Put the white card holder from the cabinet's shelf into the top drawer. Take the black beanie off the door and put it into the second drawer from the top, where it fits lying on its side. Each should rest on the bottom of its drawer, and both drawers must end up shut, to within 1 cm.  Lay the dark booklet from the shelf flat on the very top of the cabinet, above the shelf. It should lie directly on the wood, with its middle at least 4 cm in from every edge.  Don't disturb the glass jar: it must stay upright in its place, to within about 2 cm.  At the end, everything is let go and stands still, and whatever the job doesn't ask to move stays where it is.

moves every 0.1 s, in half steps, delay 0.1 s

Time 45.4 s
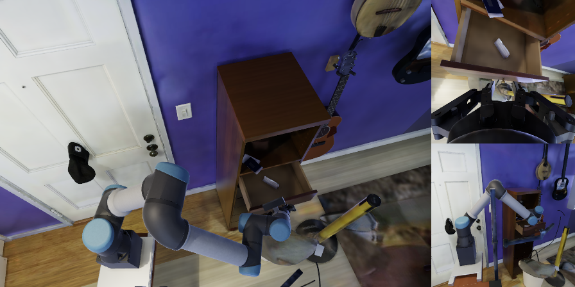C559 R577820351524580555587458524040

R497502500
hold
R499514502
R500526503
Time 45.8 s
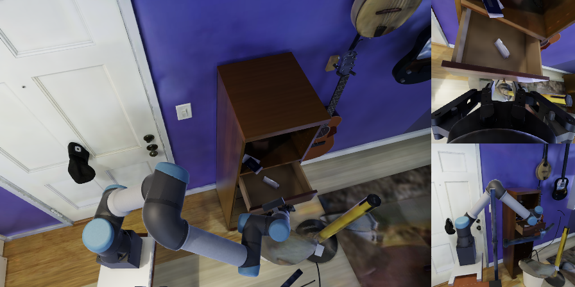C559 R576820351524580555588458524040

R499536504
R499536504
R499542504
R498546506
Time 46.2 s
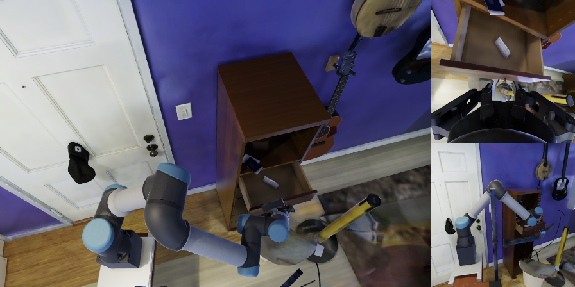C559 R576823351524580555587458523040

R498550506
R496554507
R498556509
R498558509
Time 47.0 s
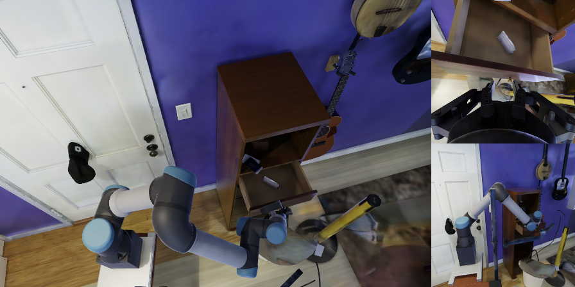C559 R576834352525580555587457523040

R491550532503498497500
R490550533504498495500
R490550533504496495500
R491546532504496495500
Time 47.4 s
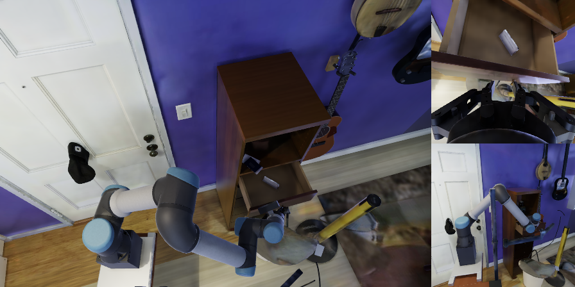C559 R576839355526579556586455523040

R489536538504496495500
R488526542505496494500
R486518548506496492500
R485512552508496491500
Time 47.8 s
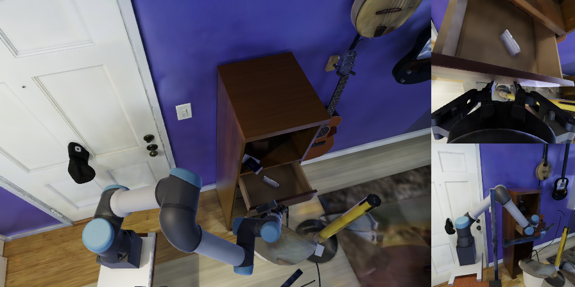C559 R575842359528577558585452523040

R483512557508496491500
R482510558508496491500
R482510558508494491500
R483508554506494492500
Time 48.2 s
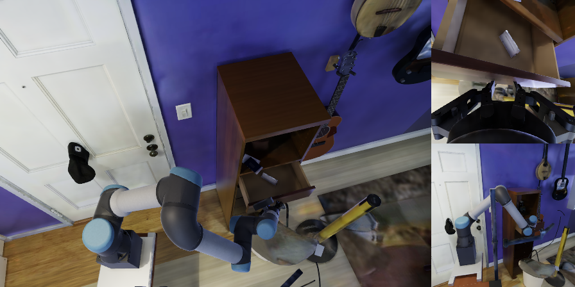C559 R573842364531574560582448522040

R483508554508494491500
R483508554508494491500
R483508557508496491500
R482508558508496491500
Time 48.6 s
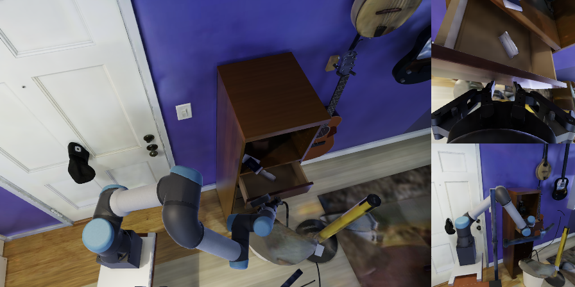C559 R572842369533570563579443522040

R484508560508496491500
R484508560508494491500
R484506560508494491500
R483506554508494491500
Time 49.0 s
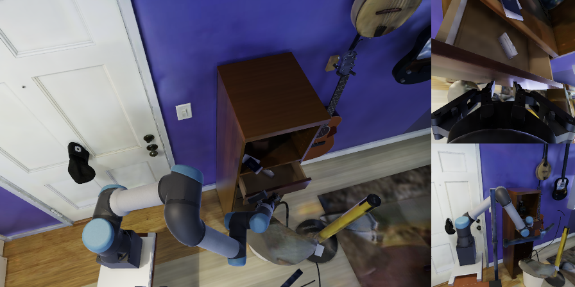C559 R571842375535567566577439521040

R483506554508494491500
R483506554508496491500
R483506557508496491500
R482508558508496491500
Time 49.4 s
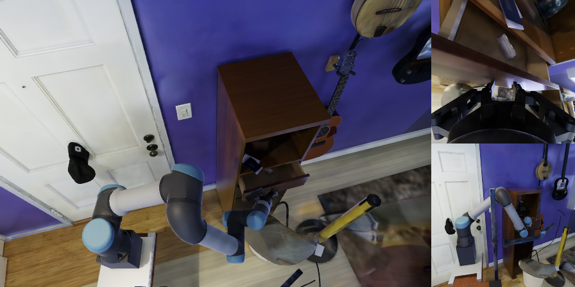C559 R569842380537563568574436520040

R482508558509494489500
R482506558509494489500
R482506558509494489500
R483506551506494492500
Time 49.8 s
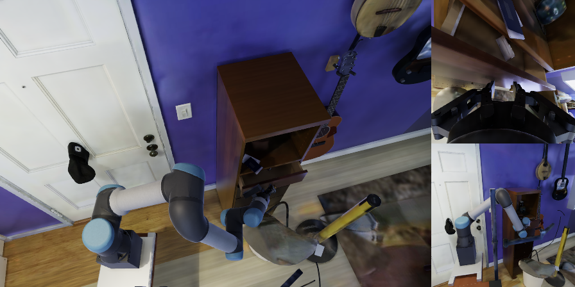C559 R568842386539559571570431519040

R483506551506496492500
R483508554505496491500
R482508555505496491500
R483508557506496490500
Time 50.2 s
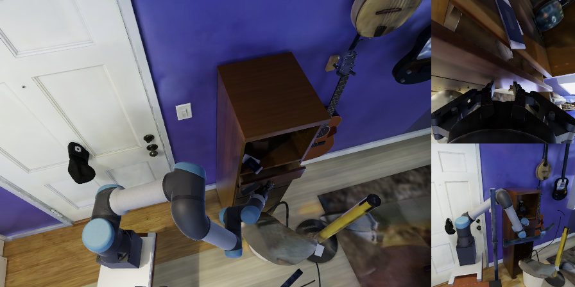C559 R566842392540555573567428518040

R486508548505496494500
R487506544504496495500
R489506538
R489508535
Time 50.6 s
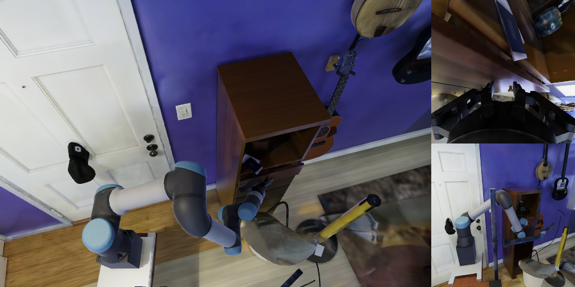C559 R565842396541553574565426517040

R490508533
R491508526
R493508520
R494508516
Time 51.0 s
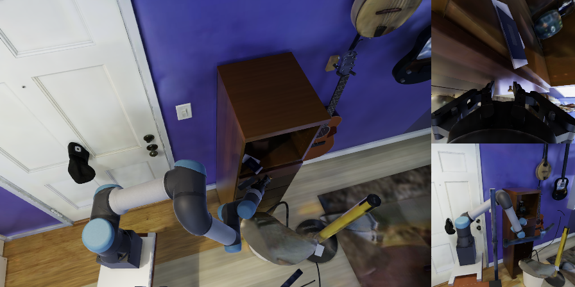C559 R564842399541553574565426517040

R495508512
R500508500
R501508490
R504508483
R508510475500500500510
R509512471500500497510
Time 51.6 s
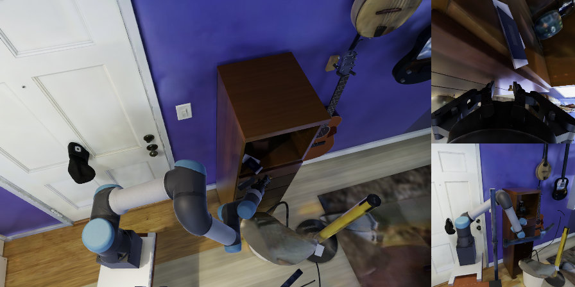C559 R565842397541553575564425517040

R510512472500500497510
R509514474500500497510
R508514475500502497500
R508514478
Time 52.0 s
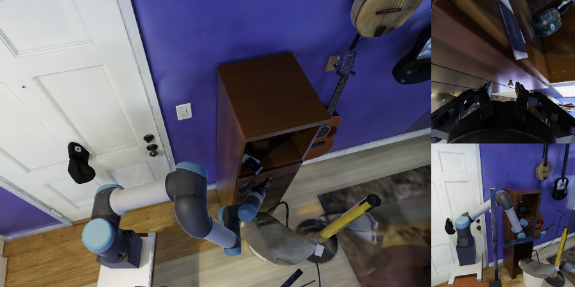C559 R566843394542552575564425517050

R507514480500502497500
R507514482
R507514482500500497500
R506512484
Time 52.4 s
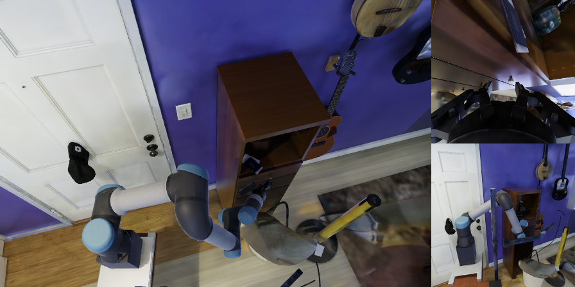C559 R566843392543551574563424516050

R506512487498500496511
R505512488498502496511
R506512490498502496511
R505514491498502496511
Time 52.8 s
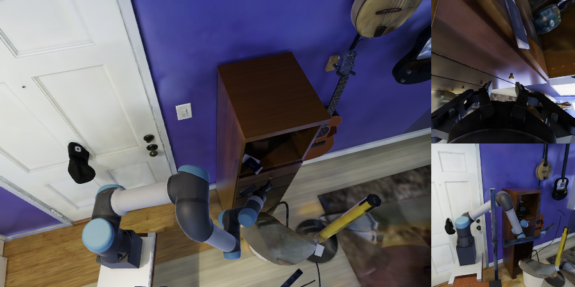C559 R567844390544551574561423516057

R505514491
R504514493
R505512494
R505512494500502497500
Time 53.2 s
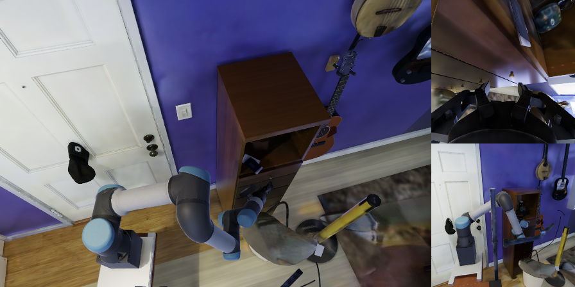C559 R567844389545550574561422516061

R505512494
R506512492
R505512491
R505512491
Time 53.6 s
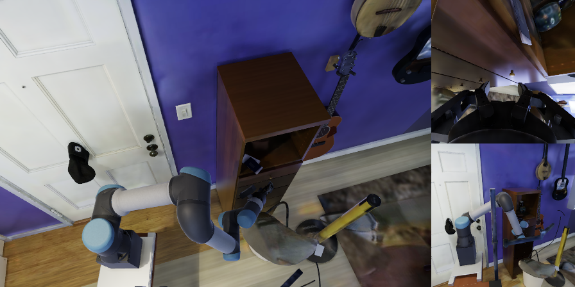C559 R568845388546550573560421516061

R504512493500500497500
R505512494
R504510495
R503510497
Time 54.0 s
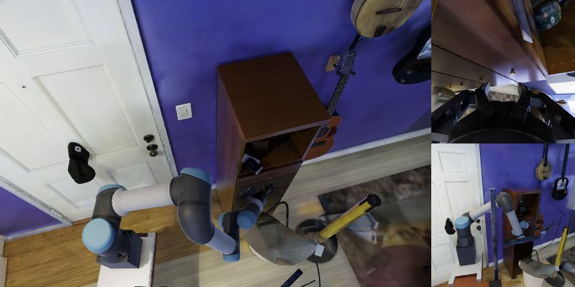C559 R568845388547549573559421516061

R503508497
R503508500
R503508500
R502506501
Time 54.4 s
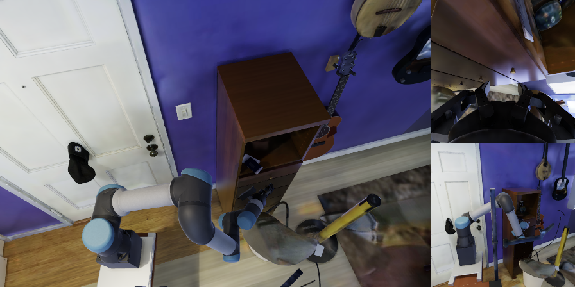C559 R569846387547549573559421516061

hold
hold
hold
hold
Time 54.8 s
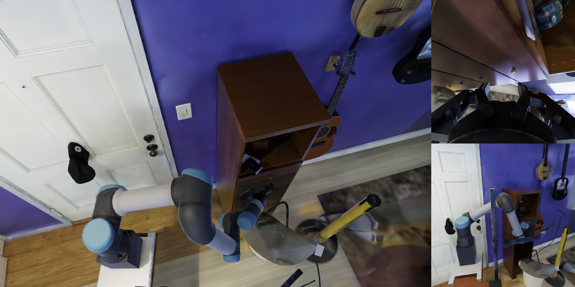C559 R569847387547549573559421516061

hold
R507518501498502499500
R525568505498504496500
R541634511498504490500
R545694517499506486500
R540722521500506484500
R526700519500506487500
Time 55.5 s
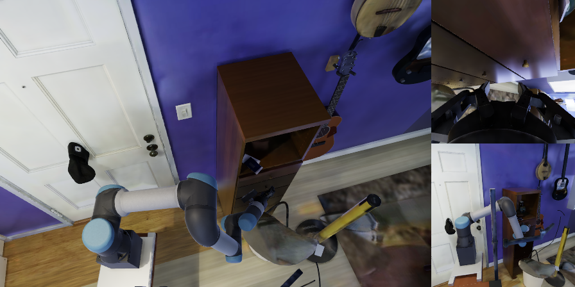C559 R574863388550548572556419515061

R511646515501504490500
R504590511500502494500
R499548507
R499522504
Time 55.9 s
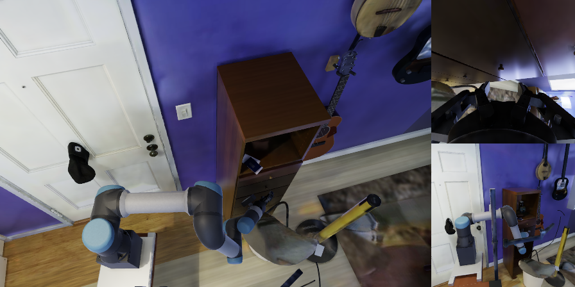C559 R576880390553546571553416514061

R499510504
R499504504
R499502504
hold
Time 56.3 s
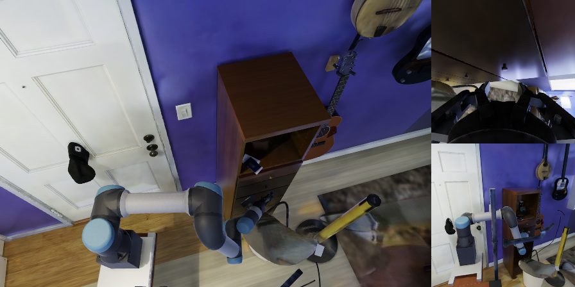C559 R576882390553546571553416514061

hold
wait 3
R502500510
R503504521
R504506532
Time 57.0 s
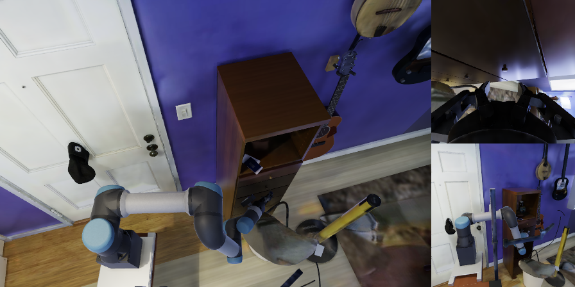C559 R576882391553546571553416514061

R504508529
R504508535
R506510536
R505512541
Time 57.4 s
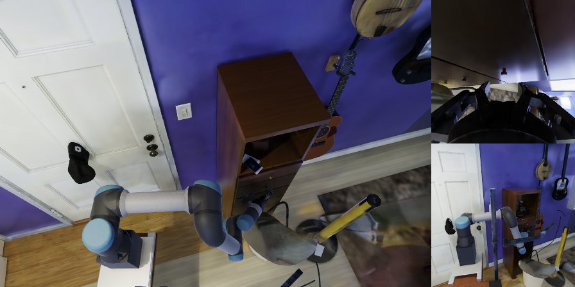C559 R576883395553546571553416514061

R505510538
R503510534
R504508529
R502506520
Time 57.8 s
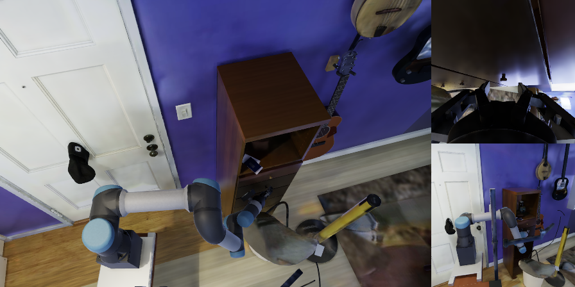C559 R577884400554546571553416514061

R502506513
R502504507500500500460
R500504503500500500460
R499504502500500500460
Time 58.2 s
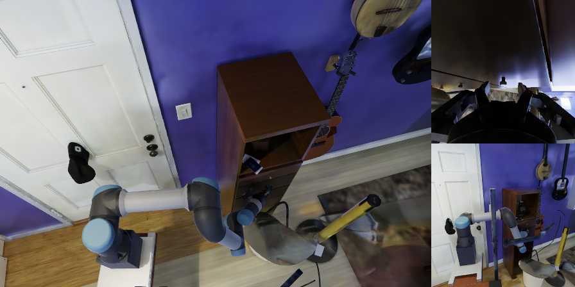C559 R577884401554546571553416514061

R500502500
R500502500500500500460
R500500500500500500466
R500500500500500500479
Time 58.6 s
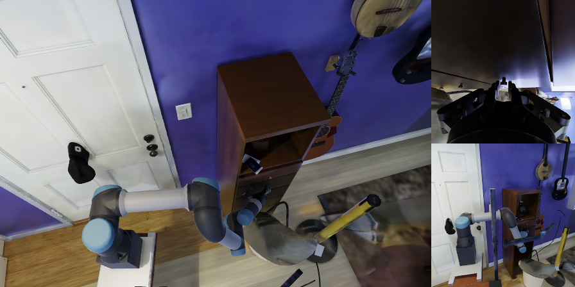C559 R577884401554546571553416514018

R500500500500500500480
R498498499500500500485
R497498497500500500485
R497498497500500500485
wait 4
R500498487
R504498477
R506498465
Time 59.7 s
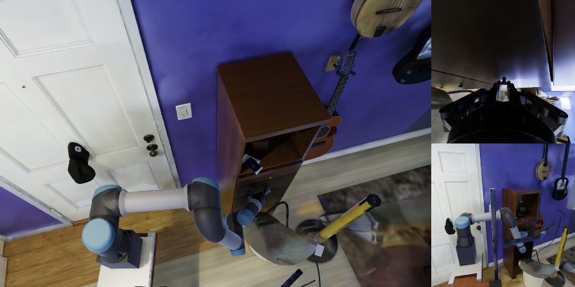C559 R577884400554546571552416514015

R509498458
R509498452
R511498449
R511498447
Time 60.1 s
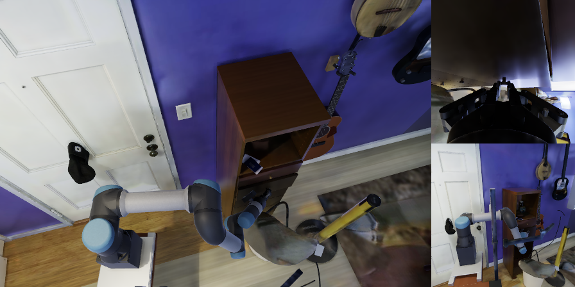C559 R578884395554546571552416515015

R511498447
R511498447
R510498451
R510498451
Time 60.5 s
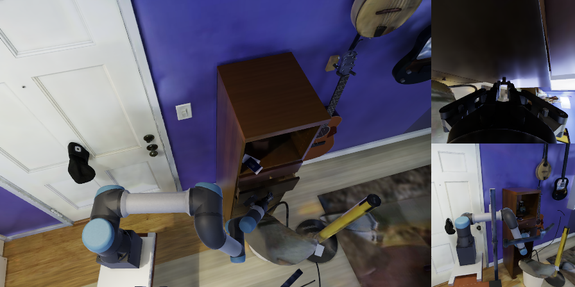C559 R580884390554546571552416515015

R510498451
R511498449
R511498449
R511498447
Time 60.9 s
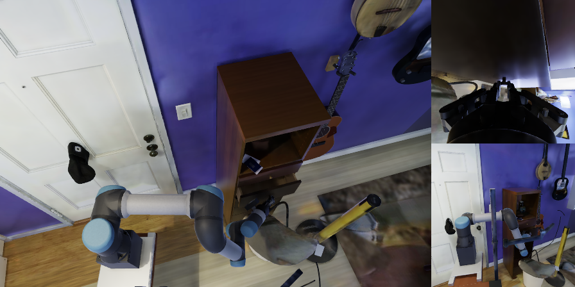C559 R581884384554546571552416515015

R511498447
R512498445
R510498451
R510498451
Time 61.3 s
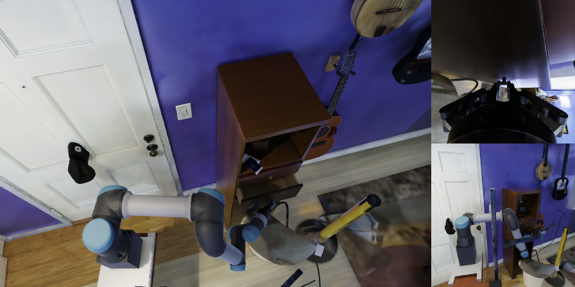C559 R583884379554546571552416515015

R510498451
R511498449
R513498448
R511498447
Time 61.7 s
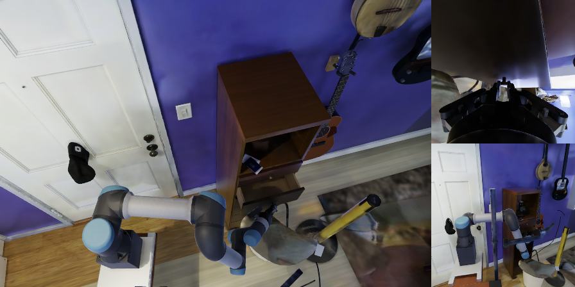C559 R584884374554546571552416515015

R512498445
R512498445
R511498449
R511498449
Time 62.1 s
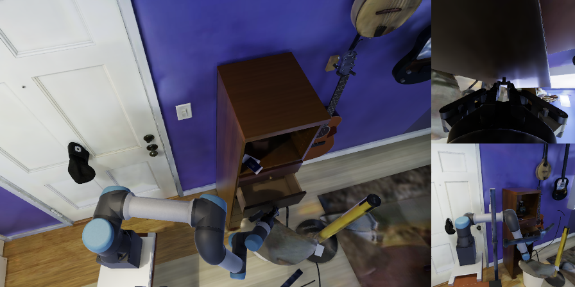C559 R586884368554546571552416515015

R511498449
R513498448
R512498445
R512498445
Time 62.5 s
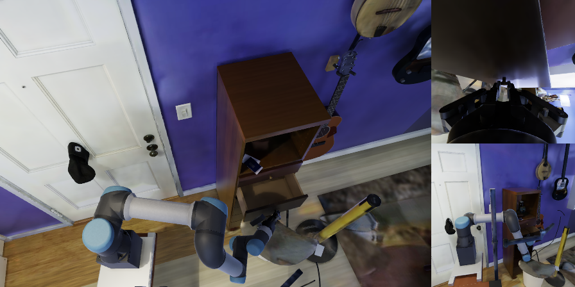C559 R587884363553546571552416515015

R514498443
R514498443
R511498449
R511498449
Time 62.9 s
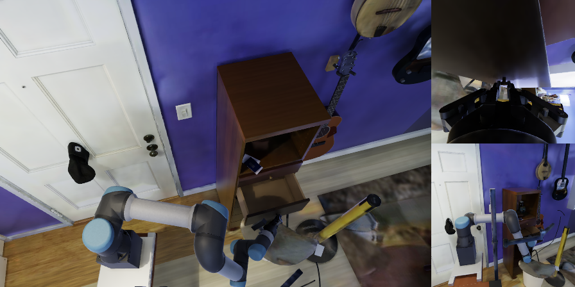C559 R588884358553546571552416515015

R511498449
R511498449
R512498452
R510498454
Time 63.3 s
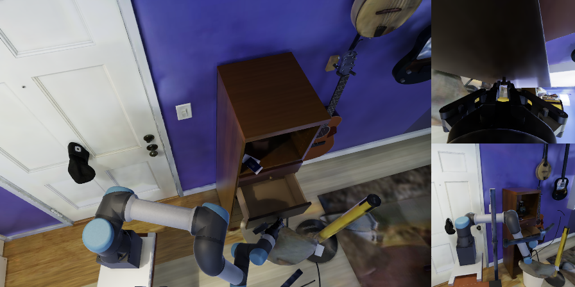C559 R589884354553546571552416515015

R509498458
R509498461
R508498462
R508498465
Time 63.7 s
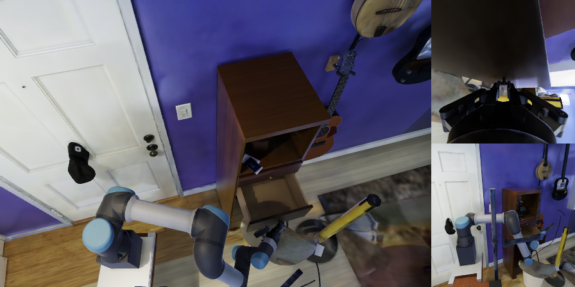C559 R591884350553546571552416515015

R507498467
R507498470
R506498474
R505498475
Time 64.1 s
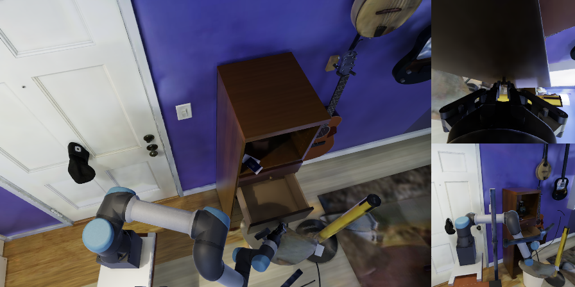C559 R591884347553546571552416515015

R505498475
R505498475
R504498477
R504498477
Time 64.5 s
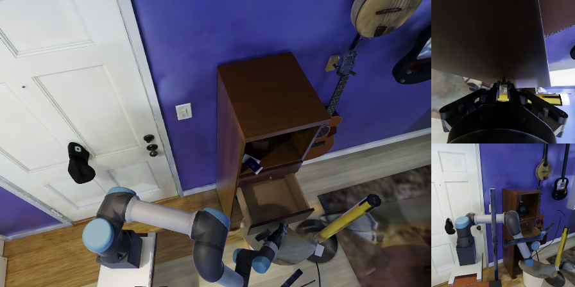C559 R592884346553546571552416515015

R504498480
R504498480
R504498480
R504498480
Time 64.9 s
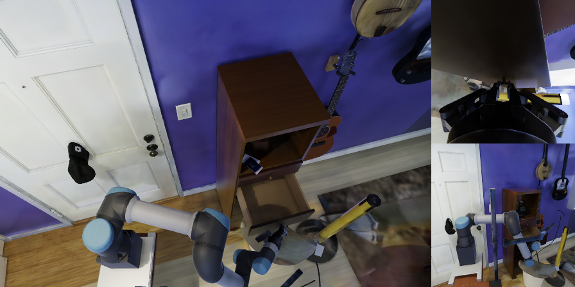C559 R592884345553546571552416515015

R504498480
R504498480
R504498480
R504498480
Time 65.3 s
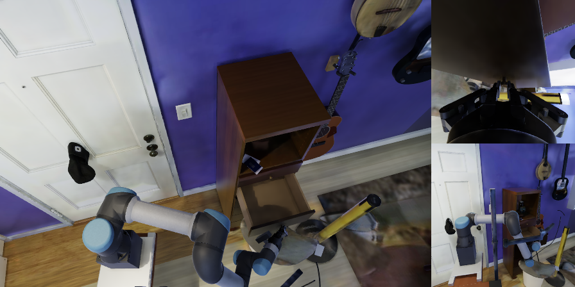C559 R592884344553546571552416515015

R504498480
R504498480
R503498481
R503498484
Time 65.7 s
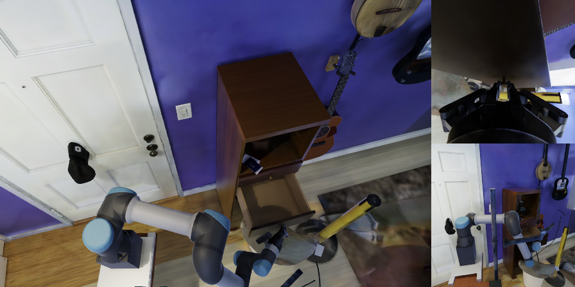C559 R592884343553546571552416515015

R502498486
R503498487
R502498488
R502498488
R502498488
R502498488
R502498488
R502498488
R502498488
R502498488
R502498488
R502498488
R502498488500502500540
R502498488500502500540
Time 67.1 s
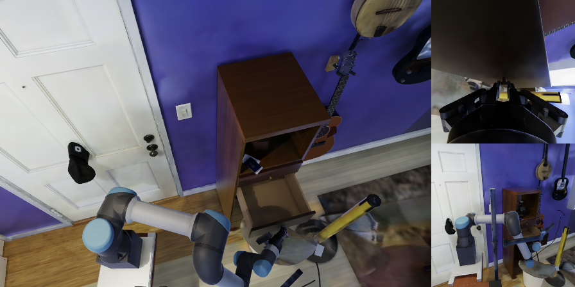C559 R592884343553546571552416515015

R502498488500502500540
R502498488500502500540
R502498488500502500533
R501498493500500500518
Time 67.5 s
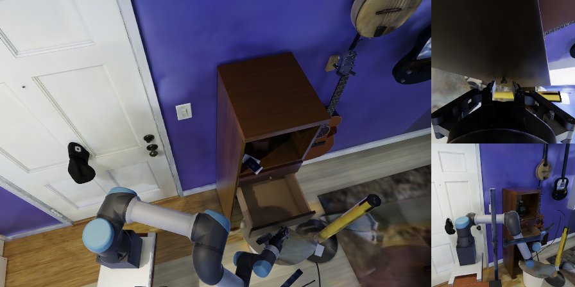C559 R593884341554546571553416514052

R501498496
hold
R500496503
R500496503
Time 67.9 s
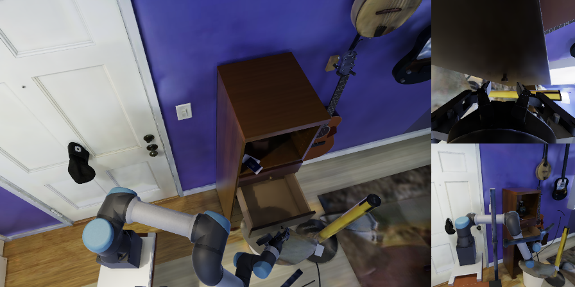C559 R593885341554546571553416514055

R500496503
R500496503
hold
hold
